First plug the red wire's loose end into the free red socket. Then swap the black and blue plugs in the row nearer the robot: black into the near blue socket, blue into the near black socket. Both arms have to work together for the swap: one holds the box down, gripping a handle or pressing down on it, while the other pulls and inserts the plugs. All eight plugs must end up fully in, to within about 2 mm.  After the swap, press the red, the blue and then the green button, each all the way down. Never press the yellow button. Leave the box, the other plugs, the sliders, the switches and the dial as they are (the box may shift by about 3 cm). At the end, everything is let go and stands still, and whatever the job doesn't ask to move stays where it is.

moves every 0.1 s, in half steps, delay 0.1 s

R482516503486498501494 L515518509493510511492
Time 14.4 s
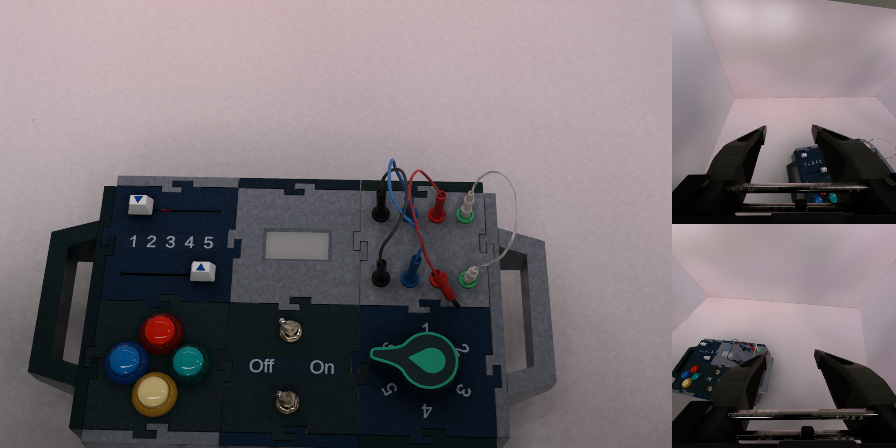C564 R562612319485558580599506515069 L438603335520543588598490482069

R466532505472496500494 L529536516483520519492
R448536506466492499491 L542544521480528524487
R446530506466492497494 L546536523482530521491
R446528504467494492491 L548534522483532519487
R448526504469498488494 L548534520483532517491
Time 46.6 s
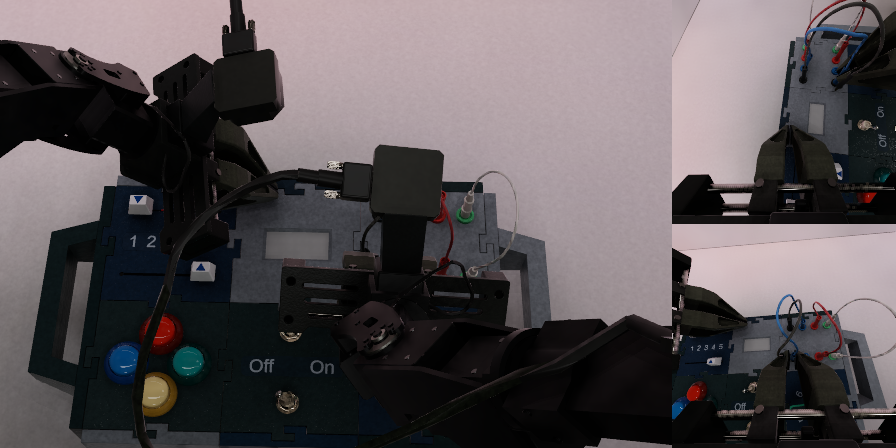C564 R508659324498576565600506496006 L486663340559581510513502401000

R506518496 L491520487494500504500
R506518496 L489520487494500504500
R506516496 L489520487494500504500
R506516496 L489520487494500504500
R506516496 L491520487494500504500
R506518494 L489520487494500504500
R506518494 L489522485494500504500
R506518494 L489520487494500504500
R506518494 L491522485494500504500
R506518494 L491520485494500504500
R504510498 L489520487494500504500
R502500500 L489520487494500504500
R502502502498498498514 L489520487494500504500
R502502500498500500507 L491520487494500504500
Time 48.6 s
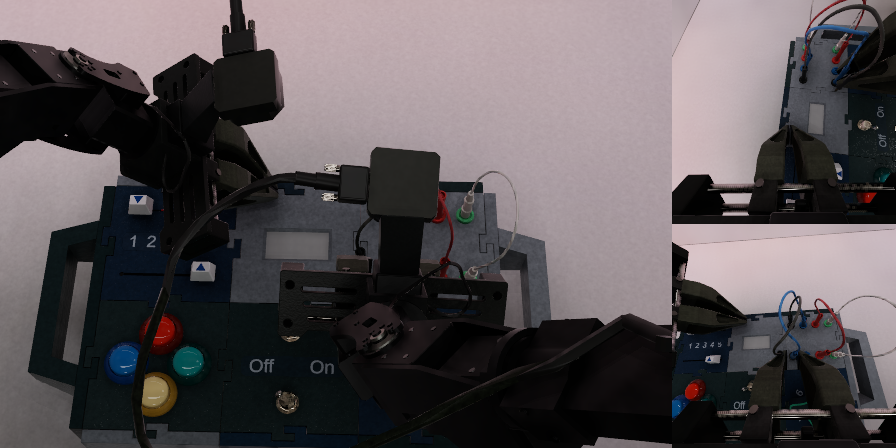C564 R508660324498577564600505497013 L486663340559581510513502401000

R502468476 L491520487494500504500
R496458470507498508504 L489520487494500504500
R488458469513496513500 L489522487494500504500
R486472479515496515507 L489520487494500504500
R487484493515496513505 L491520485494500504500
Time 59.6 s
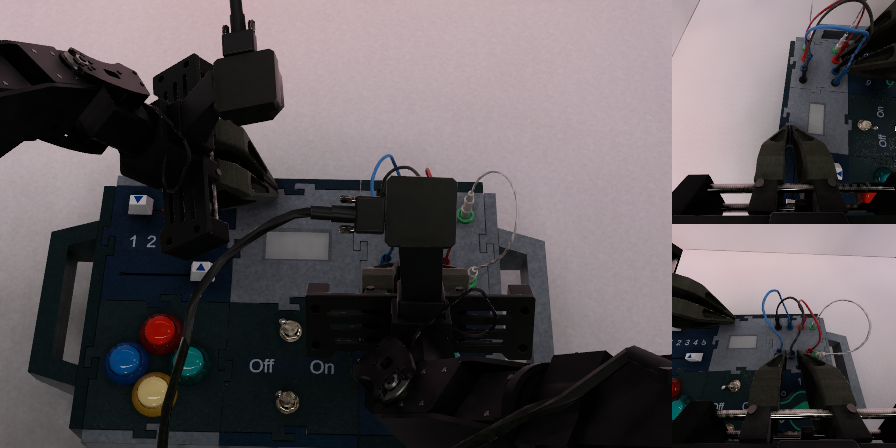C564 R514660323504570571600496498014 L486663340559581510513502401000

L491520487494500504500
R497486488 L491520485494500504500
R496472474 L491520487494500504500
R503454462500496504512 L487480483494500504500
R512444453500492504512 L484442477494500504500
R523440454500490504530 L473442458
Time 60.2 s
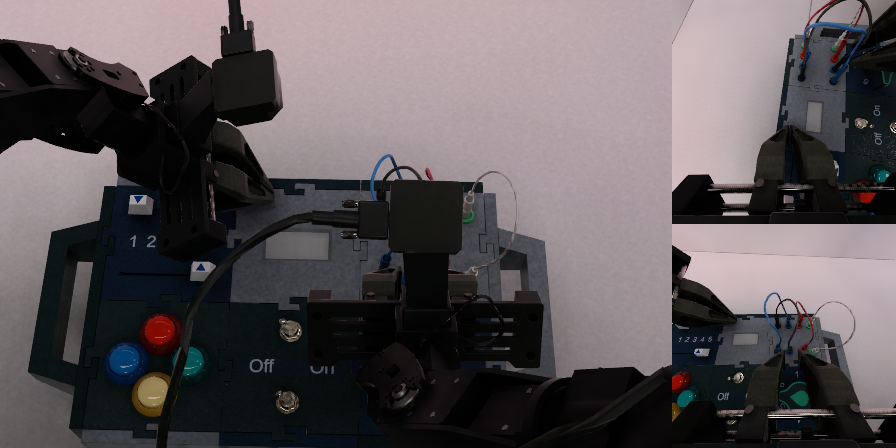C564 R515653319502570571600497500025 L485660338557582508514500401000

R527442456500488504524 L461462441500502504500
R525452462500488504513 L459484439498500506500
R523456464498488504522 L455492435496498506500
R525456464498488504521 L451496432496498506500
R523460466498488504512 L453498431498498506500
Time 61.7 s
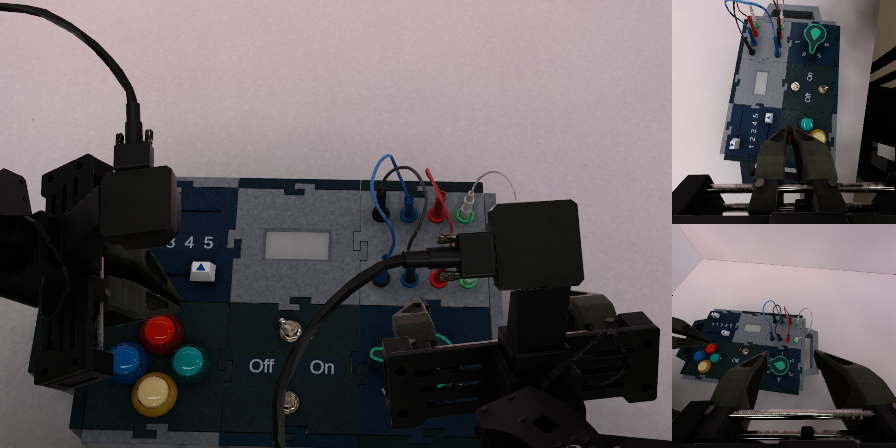C564 R523638308491570571599501512068 L469656312553585507511501401000

L487518487
L489516489
L491512491
L491510493
L494508494
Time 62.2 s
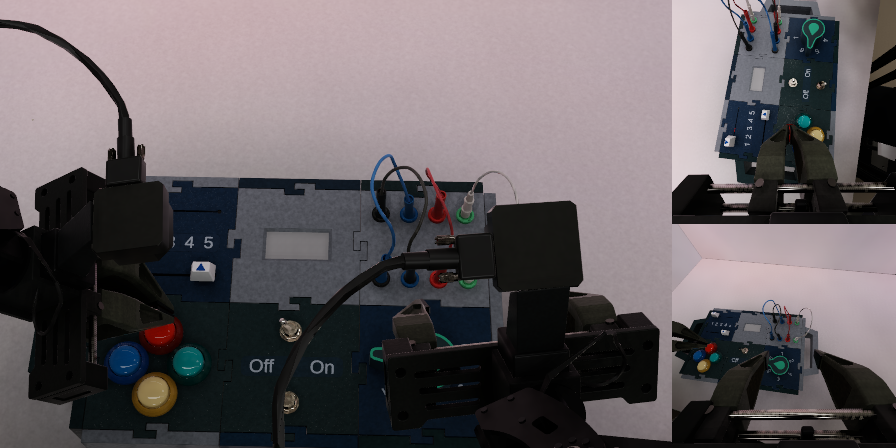C564 R523638308491570571599501512068 L468657311553585507512501401000

L494508496
L494508496
L494508496
L496506496
L498504498
hold
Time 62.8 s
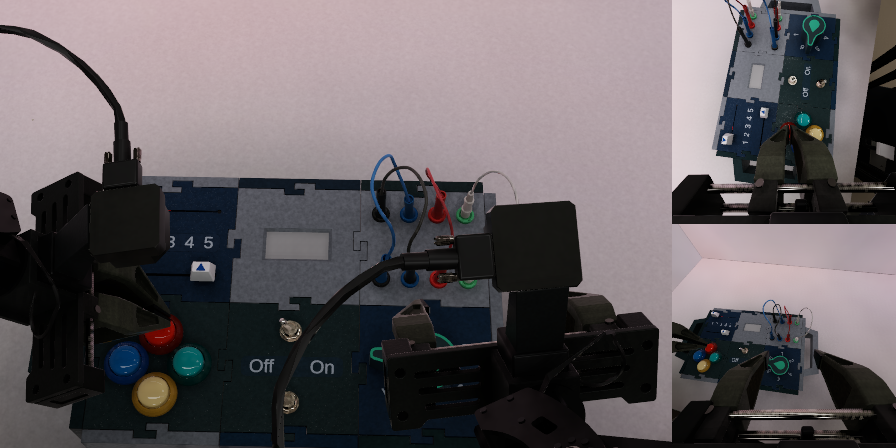C564 R523638308491570571599501513068 L468658311552585507513500401000

hold
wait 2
L498506500
L494512502
L496510502
L498508502
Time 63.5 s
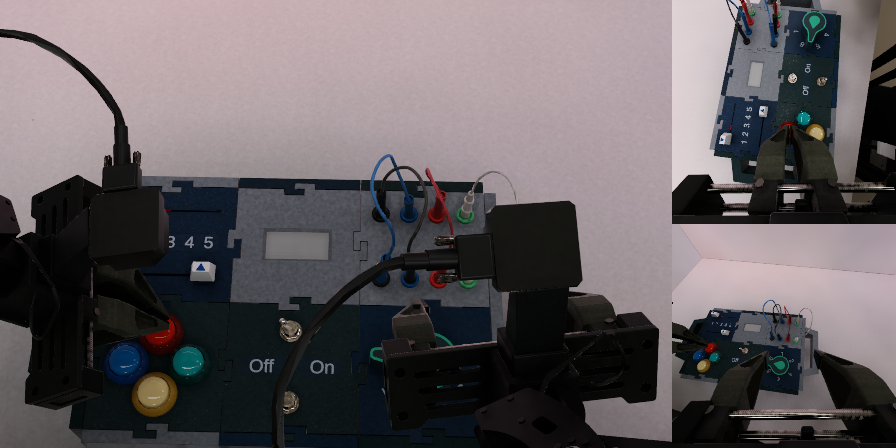C564 R523638308491570571599501513068 L467660311552585506513499401000

L500508502
L500510502
L500512500
L500512500
L500510498
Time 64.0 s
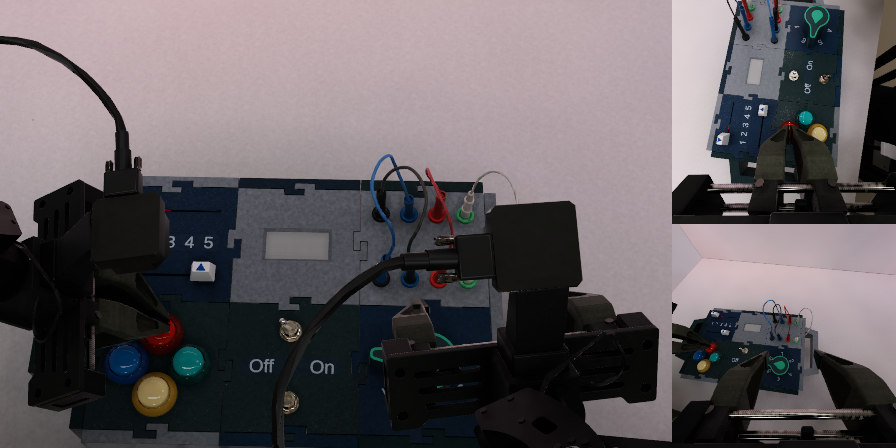C564 R523638308491570571599501513068 L467662311552585506513500401000

L500510500
L500500500
L500500500
L500500500
L502498500
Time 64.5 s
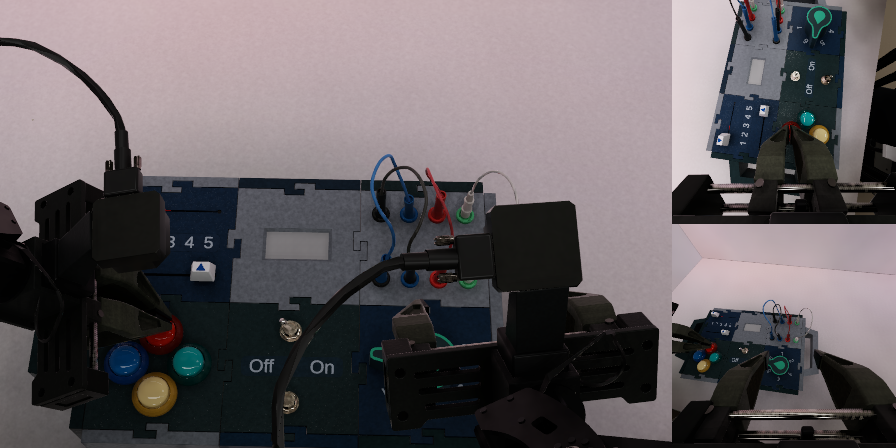C564 R523638308491570571599501513068 L467662312553585507514500401000

L502496498
L502496500
L504482500
L502470500
L494468494
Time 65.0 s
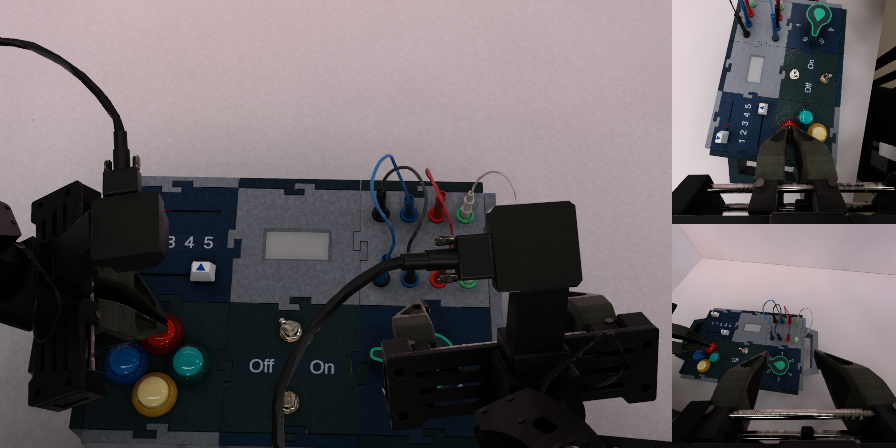C564 R523638308491570571599501513068 L466660310552586506514498401000

L487476489506504498500
L485484489
L483492485
L487496485
L487498487
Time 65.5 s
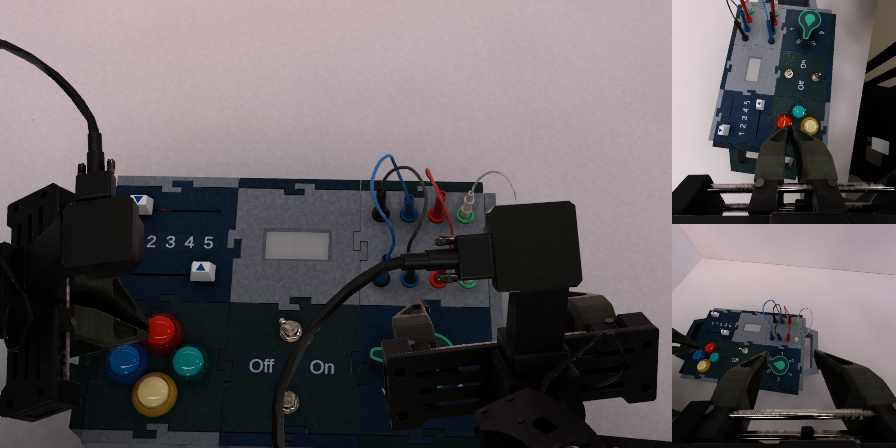C564 R523638308491570571599501513068 L463657308553585507513499401000

L489498489
L487496489
L487498489
L489498491
L496498494
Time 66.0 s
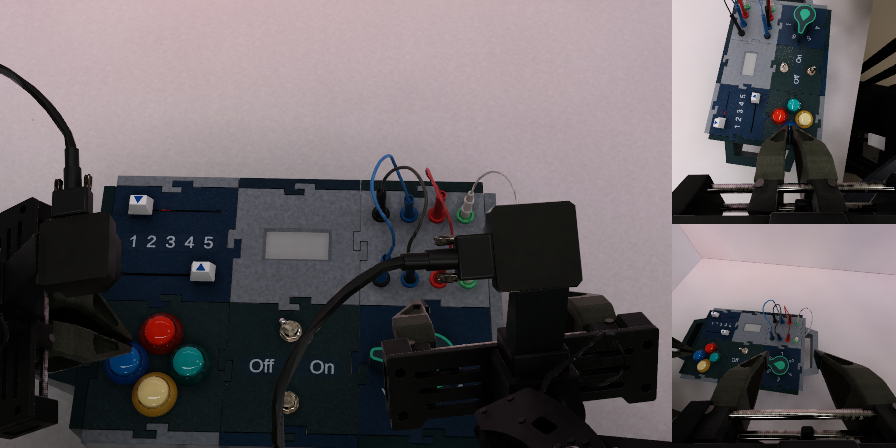C564 R523638308491570571599501513068 L461657305553585507513499401000

hold
hold
hold
hold
hold
hold
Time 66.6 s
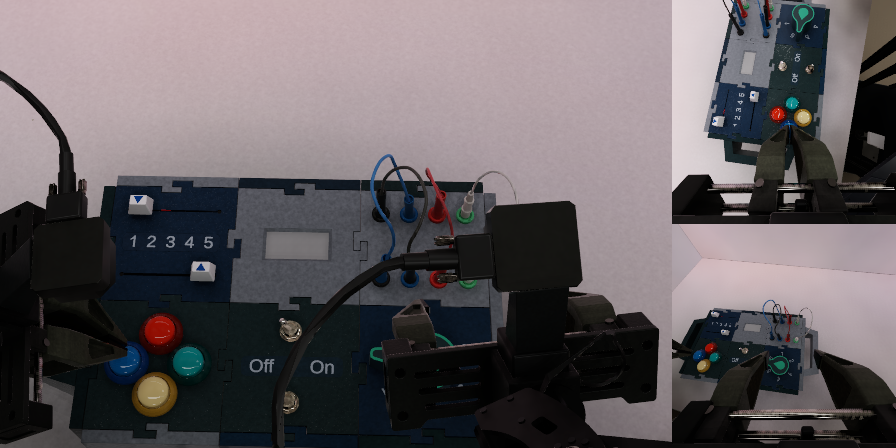C564 R523638308491570571599501513068 L461657305553585507513500401000

hold
L502504502
L504510502
L504512502
L504514500
L504512498
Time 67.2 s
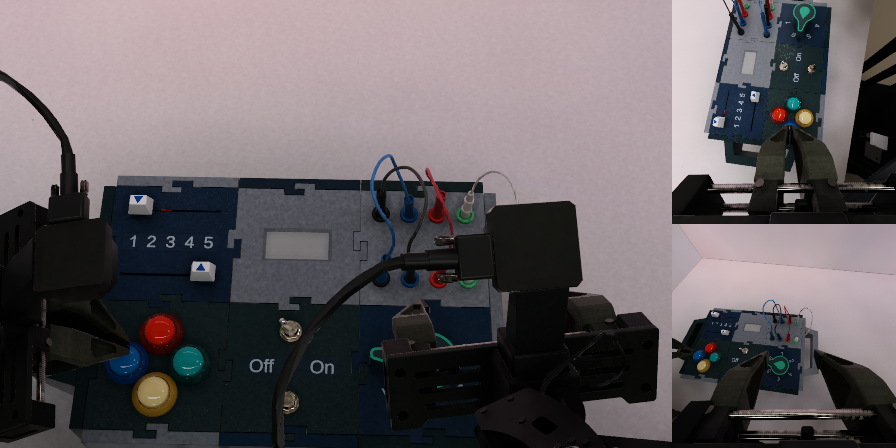C564 R523638308491570571599501513068 L461659306553584508513501401000

L504514498
L502514498
L502514496
L502512498
L502514496
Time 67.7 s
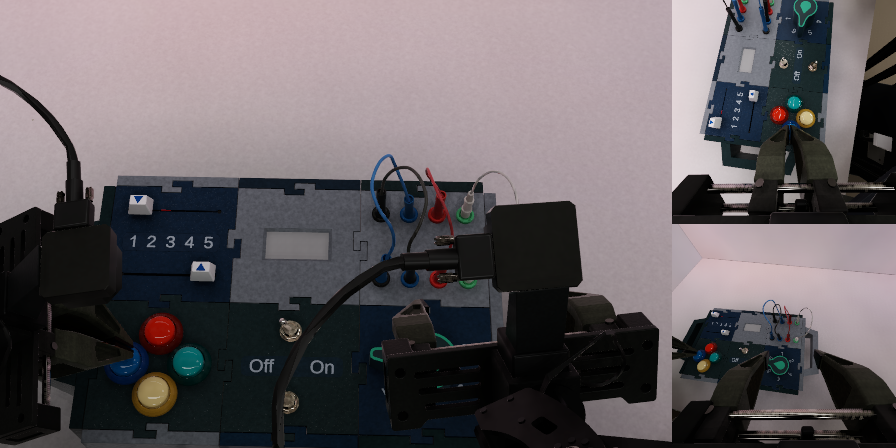C564 R523638308491570571599501513068 L461661306553584508513501401000

L502514498
L502514498
L500500500500500500500
L500500500
hold
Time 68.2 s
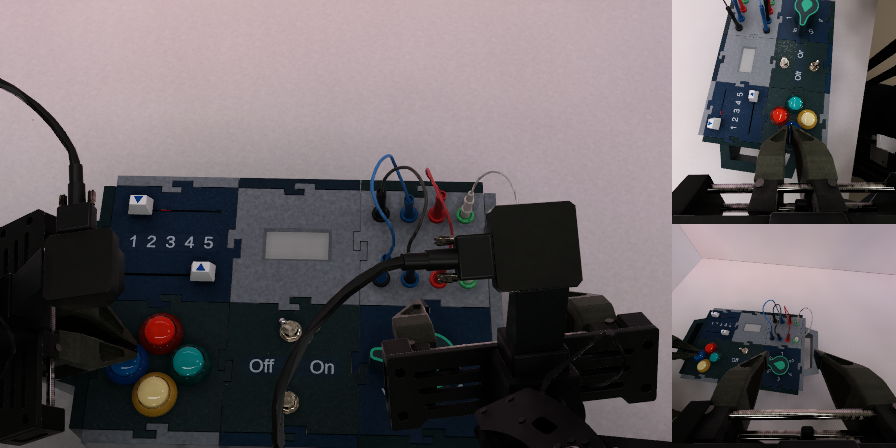C564 R523638308491570571599501513068 L461662306554584508513501401000

hold
L502486500
L502470500
L522472502
L538480505
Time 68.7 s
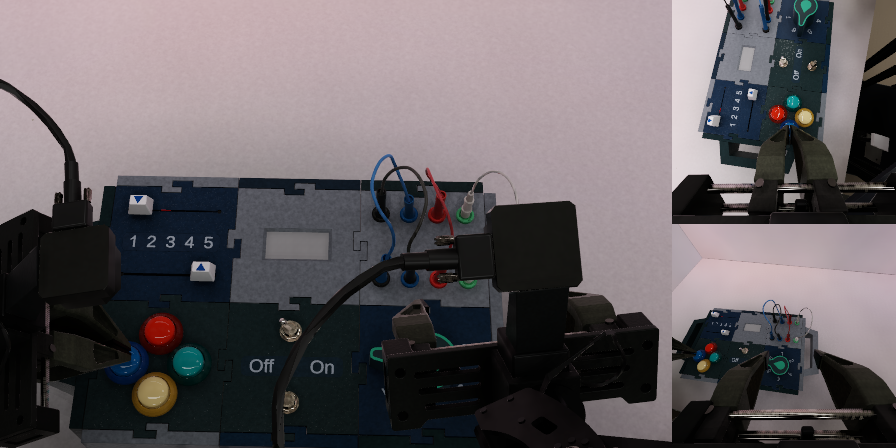C564 R523638308491570571599501513068 L461659305553585507514499401000

L546488504
L533490510
L527494510
L525494510
L529494508
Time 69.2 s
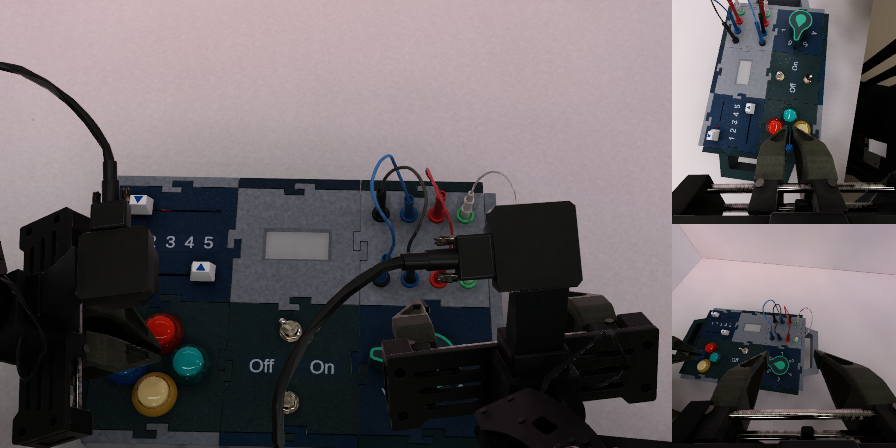C564 R523638308491570571599501513068 L467659304552585507512500401000

L527494508
L525494510
L525494510
L527494508
L521496506
